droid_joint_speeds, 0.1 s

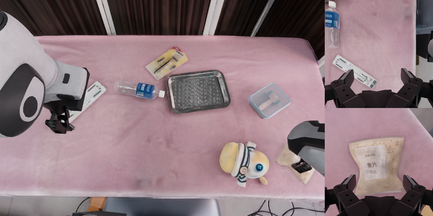R joints -18 6 -16 -156 7 162 45, 328 -478 52, 1 0 -100, -77 64 -1, 85. L joints 1 -41 1 -153 0 113 45, 334 262 313, 2 0 -100, -100 -2 -2, 85. Camera 126 -7 868, 40 5 -92, 9 -100 -2

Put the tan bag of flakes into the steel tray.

[-0.04, 0.17, 0.09, 0.03, 0.19, 0.13, -0.12, 0.00, 0.00, 0.00, 0.00, 0.00, 0.00, 0.00, 0.00, 0.00]
